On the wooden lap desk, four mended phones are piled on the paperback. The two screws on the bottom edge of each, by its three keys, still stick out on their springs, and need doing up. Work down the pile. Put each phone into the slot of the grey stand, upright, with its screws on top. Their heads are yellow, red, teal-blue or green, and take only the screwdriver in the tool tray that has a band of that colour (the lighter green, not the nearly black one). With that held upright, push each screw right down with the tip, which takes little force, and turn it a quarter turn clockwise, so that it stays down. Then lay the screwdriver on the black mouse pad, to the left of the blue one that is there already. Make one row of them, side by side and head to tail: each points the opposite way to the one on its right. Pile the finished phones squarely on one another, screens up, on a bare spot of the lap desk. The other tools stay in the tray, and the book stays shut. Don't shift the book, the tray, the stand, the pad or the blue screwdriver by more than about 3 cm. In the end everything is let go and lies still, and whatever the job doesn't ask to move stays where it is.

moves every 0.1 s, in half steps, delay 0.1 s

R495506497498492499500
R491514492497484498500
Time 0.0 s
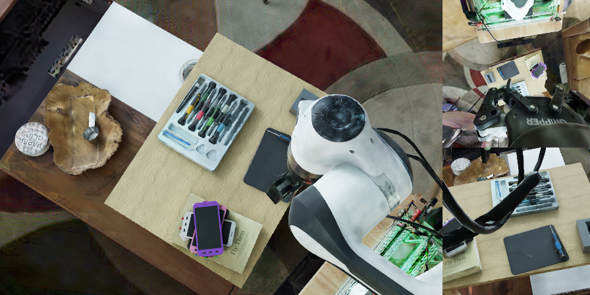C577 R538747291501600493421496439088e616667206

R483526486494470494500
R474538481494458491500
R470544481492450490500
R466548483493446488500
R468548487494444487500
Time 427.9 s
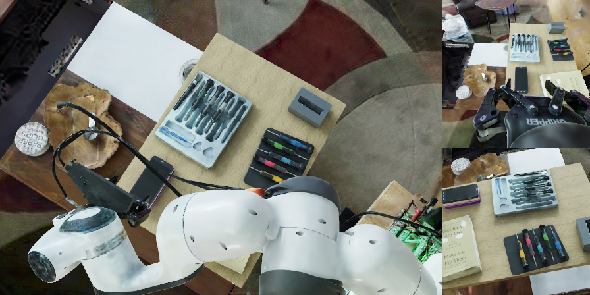C577 R448809300534576555586500448088e531700259

hold
hold
hold
hold
hold
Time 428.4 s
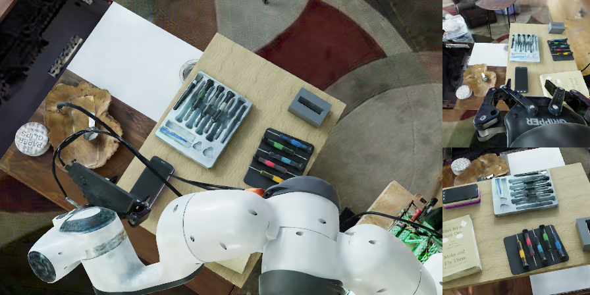C577 R448809300534576555586500448088e531700259

done
